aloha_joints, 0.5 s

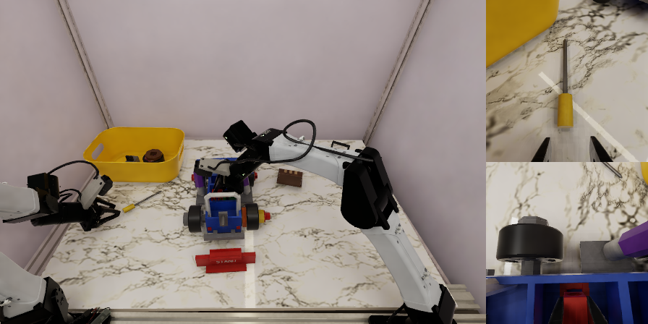R joints 48 137 125 -48 -28 -38, 336 76 106, -3 64 -77, 100 5 0, 16. L joints 22 89 34 -9 47 56, 311 400 42, 56 -55 -62, -70 -71 0, 32. Camera -161 -1 647, 76 0 -65, 0 -100 1
[0.385, 1.556, 0.589, -0.161, 0.826, 0.977, 0.34, 0.834, 2.396, 2.188, -0.837, -0.482, -0.664, 0.17]

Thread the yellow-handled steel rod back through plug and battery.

[0.385, 1.556, 0.589, -0.161, 0.826, 0.977, 0.36, 0.833, 2.388, 2.145, -0.787, -0.483, -0.663, 0.00]
